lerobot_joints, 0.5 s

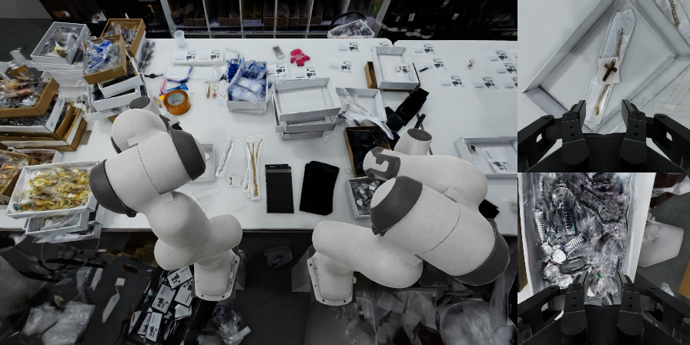R joints -14 -18 -22 -162 -21 136 17, 257 -435 134, -18 -4 -98, -97 -16 18, 34. L joints 22 0 7 -144 0 143 23, 408 451 142, 0 0 -100, -64 -77 0, 45. Camera -164 43 1113, 45 2 -89, 3 -100 -1
{"right_j1.pos": -14.5, "right_j2.pos": -18.2, "right_j3.pos": -22.2, "right_j4.pos": -161.6, "right_j5.pos": -20.6, "right_j6.pos": 135.6, "right_j7.pos": 16.6, "right_grip.pos": 40, "left_j1.pos": 22.0, "left_j2.pos": -0.4, "left_j3.pos": 6.5, "left_j4.pos": -143.8, "left_j5.pos": -0.1, "left_j6.pos": 143.4, "left_j7.pos": 23.3, "left_grip.pos": 53}

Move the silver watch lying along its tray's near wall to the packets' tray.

{"right_j1.pos": -1.3, "right_j2.pos": -20.5, "right_j3.pos": -11.1, "right_j4.pos": -158.8, "right_j5.pos": -8.7, "right_j6.pos": 132.1, "right_j7.pos": 28.8, "right_grip.pos": 0, "left_j1.pos": 28.8, "left_j2.pos": -10.6, "left_j3.pos": 16.3, "left_j4.pos": -143.0, "left_j5.pos": 4.0, "left_j6.pos": 132.5, "left_j7.pos": 55.0, "left_grip.pos": 53}
